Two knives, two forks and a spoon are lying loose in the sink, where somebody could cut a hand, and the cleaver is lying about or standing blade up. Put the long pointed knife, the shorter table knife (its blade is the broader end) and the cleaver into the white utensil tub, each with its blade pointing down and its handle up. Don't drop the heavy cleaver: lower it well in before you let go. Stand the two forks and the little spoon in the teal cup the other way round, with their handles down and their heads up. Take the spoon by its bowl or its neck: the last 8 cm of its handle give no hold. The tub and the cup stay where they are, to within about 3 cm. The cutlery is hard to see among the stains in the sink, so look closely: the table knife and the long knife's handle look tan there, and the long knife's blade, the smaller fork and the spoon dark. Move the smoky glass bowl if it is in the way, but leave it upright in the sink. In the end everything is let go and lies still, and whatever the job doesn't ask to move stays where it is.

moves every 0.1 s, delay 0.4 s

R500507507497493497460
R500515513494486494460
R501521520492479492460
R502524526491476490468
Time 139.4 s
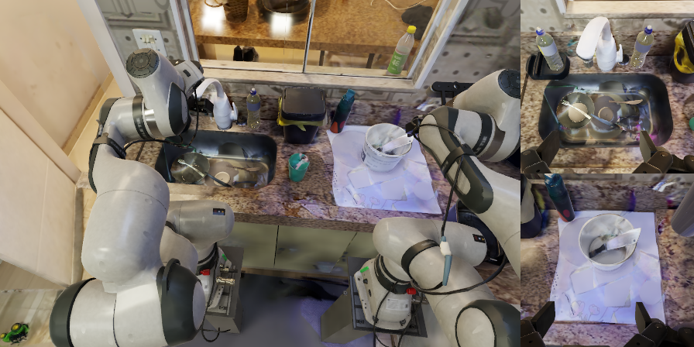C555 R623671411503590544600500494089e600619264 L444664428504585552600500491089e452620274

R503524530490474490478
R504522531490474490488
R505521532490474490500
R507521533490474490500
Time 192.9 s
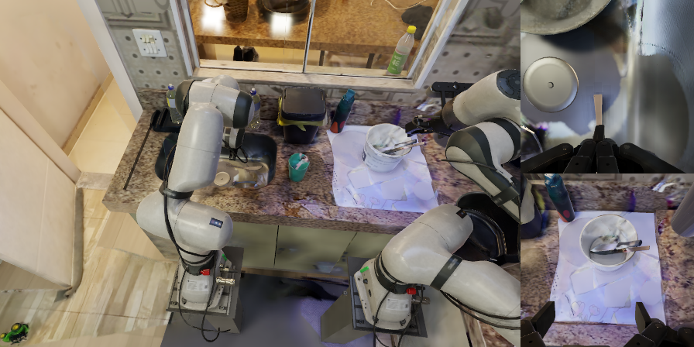C555 R623671411503589545600500493089e655643271 L461795481491600503509498600000e467638408

L500492495
L500497498
hold
L499504502
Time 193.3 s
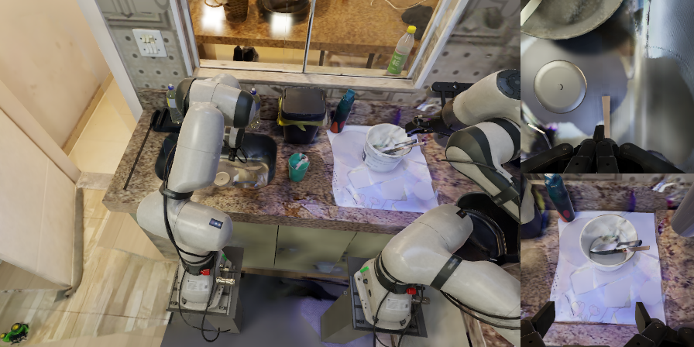C555 R623671411503589545600500493089e655643271 L461792478490599501509500600000e468636407

L500504502
L500504503
L500504503
L500504503
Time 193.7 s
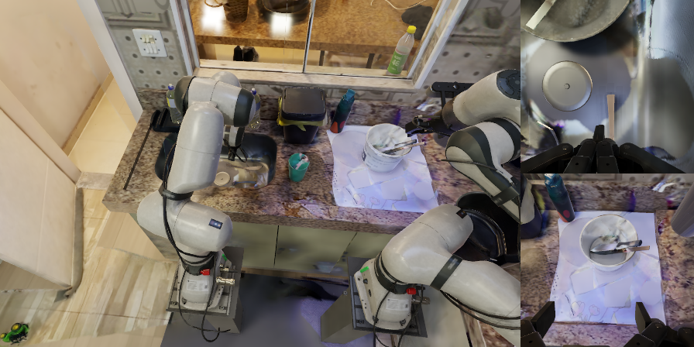C555 R623671411503589545600500493089e655643271 L461790477490599500509501600000e468633406

L500504503
L500503503
L500503504
L501502505
L501501505
L500501504
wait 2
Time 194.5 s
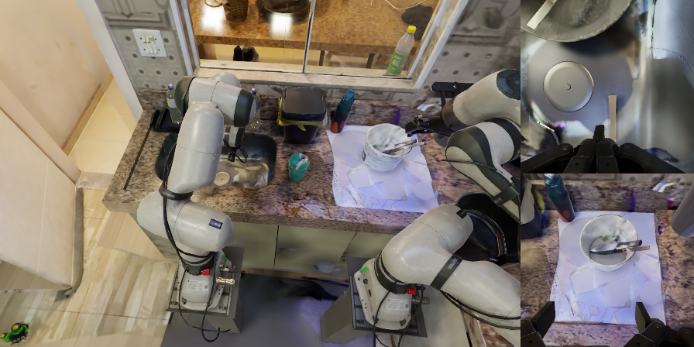C555 R623671411503589545600500493089e655643271 L460791477489599500509501600000e468634406

hold
hold
hold
hold
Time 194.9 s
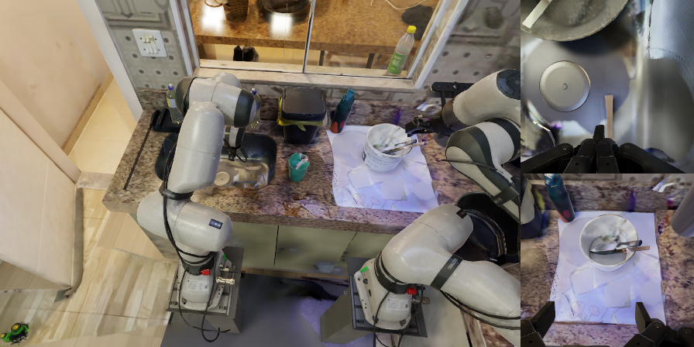C555 R623671411503589545600500493089e655643271 L461791478489599500509501600000e468634406

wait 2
L501503500501500500540
L501507500501500500540
L501514500502499500540
L501519501502499499536
L501526502503499499526
L501530503503499499517
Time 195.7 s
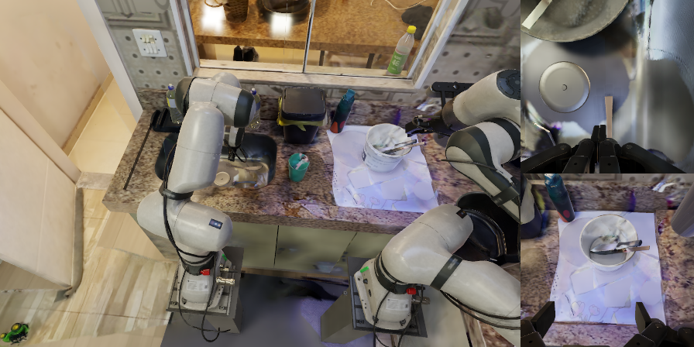C555 R623671411503589545600500493089e655643271 L460791478489599501509500600009e468635407

L501527504503499499506
L501525504
L502521505503499500500
L502517505
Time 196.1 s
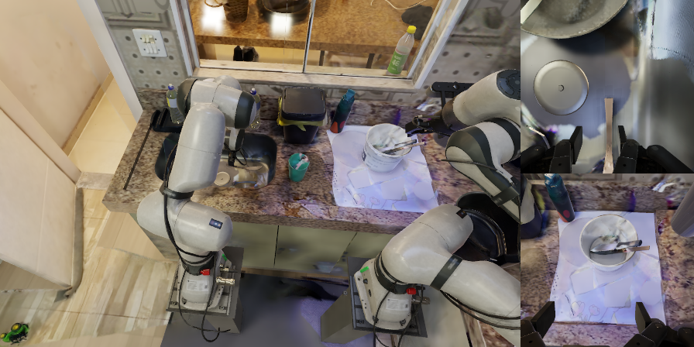C555 R623671411503589545600500493089e655643271 L460796478490599503508498600047e468638408

L502513505
L502511504
L502510504502499499500
L502510503
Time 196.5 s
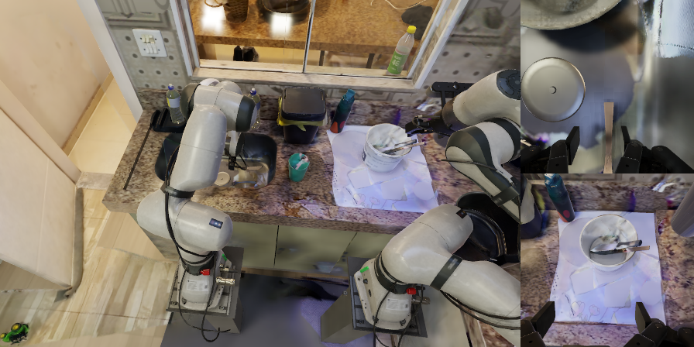C555 R623671411503589545600500493089e655643271 L460803478490599505507496600050e468643410

L502510503
L502510502
L502507502
L502505502
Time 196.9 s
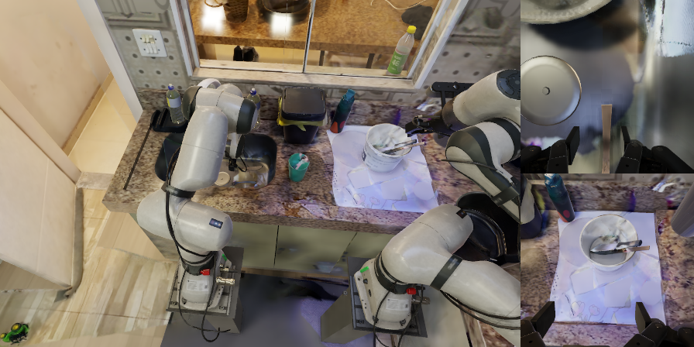C555 R623671411503589545600500493089e655643271 L460806479490599506506495600050e469647412

L502503502
L502501502
L502501502
L502501502
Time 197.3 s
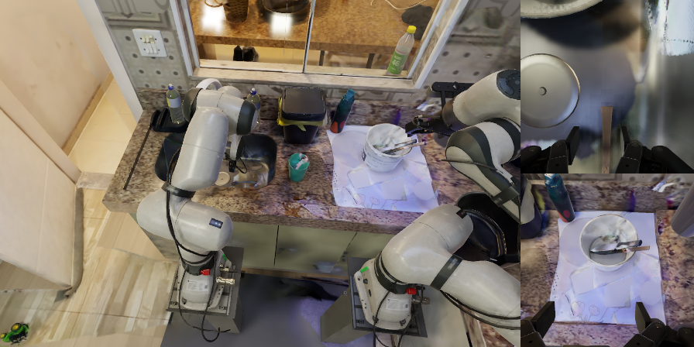C555 R623671411503589545600500493089e655643271 L460808479490599506506494600050e469648412

L502501501
hold
hold
hold
hold
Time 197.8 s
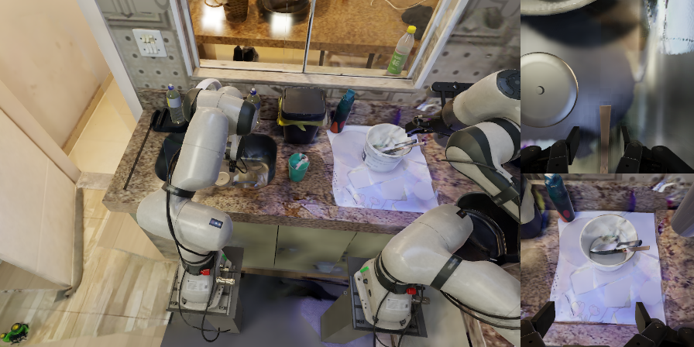C555 R623671411503589545600500493089e655643271 L460809479490599507506494600050e469649412

hold
L500500500501500500460
L500500500500500500460
L499500499500500500460
L499500499500500500465
L500500499500500500475
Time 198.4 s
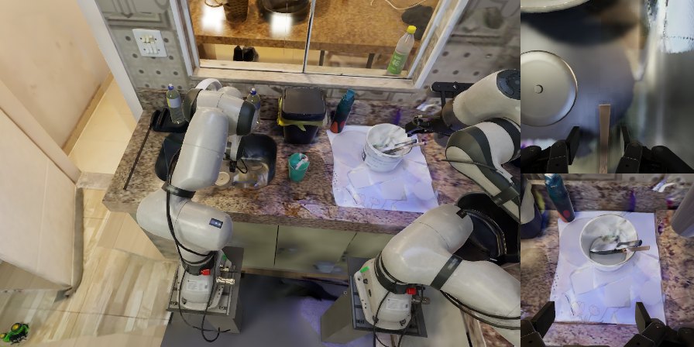C555 R623671411503589545600500493089e655643271 L460809479490599507506493600046e469649412

L500499499500500500486
L500499499500500500489
L500499499500501500490
L500499499500501500489
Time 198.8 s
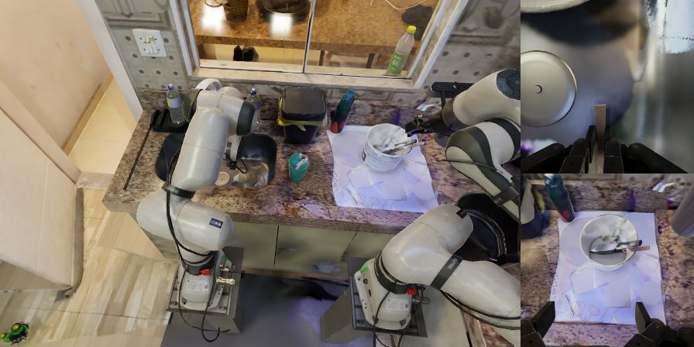C555 R623671411503589545600500493089e655643271 L460809479490599507506493600013e469649412

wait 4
L499493499
L499487499
L499467499
L499448498
L499440497
L498439493
L497455489497500502490
L498471487497500502490
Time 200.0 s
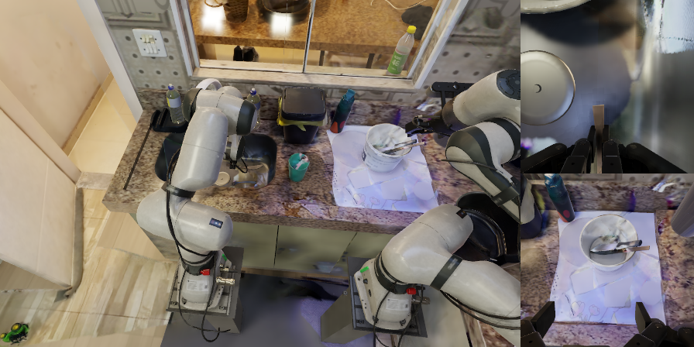C555 R623671411503589545600500493089e655643271 L461805481491599509506492599011e468646411

L498485487497501502490
L498493488497501502490
L498496491497501502490
L498495493497501502490
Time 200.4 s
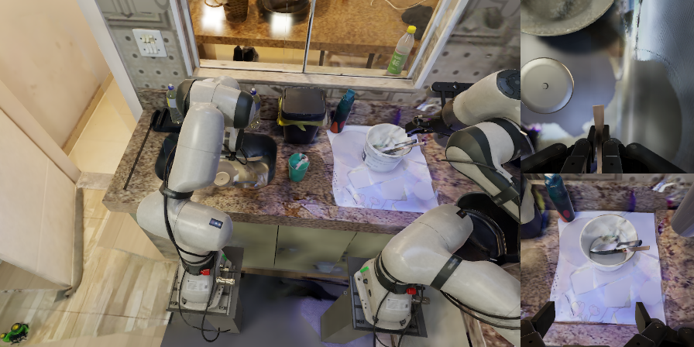C555 R623671411503589545600500493089e655643271 L460793482491599510505490599011e468637408

L499494496
L500494498
L500495499
L499497499
